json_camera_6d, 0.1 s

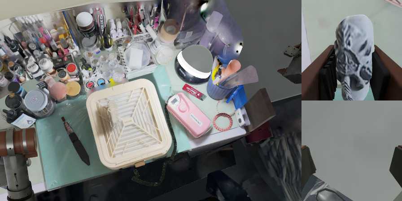R 421 -119 992, -12 0 99, 52 -85 6, 72. L -394 188 957, -20 33 92, -24 -93 28, 27. Camera 1021, 0 -29 -96
{"right": {"position": [0.421, -0.119, 0.992], "rotation": [-0.849, -0.519, -0.097, 0.516, -0.854, 0.063], "gripper": 0.072}, "left": {"position": [-0.394, 0.188, 0.957], "rotation": [-0.951, 0.163, -0.265, -0.237, -0.930, 0.281], "gripper": 0.027}}

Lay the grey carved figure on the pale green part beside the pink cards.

{"right": {"position": [0.421, -0.119, 0.992], "rotation": [-0.849, -0.519, -0.097, 0.516, -0.855, 0.064], "gripper": 0.072}, "left": {"position": [-0.395, 0.191, 0.966], "rotation": [-0.933, 0.223, -0.282, -0.301, -0.914, 0.274], "gripper": 0.000}}
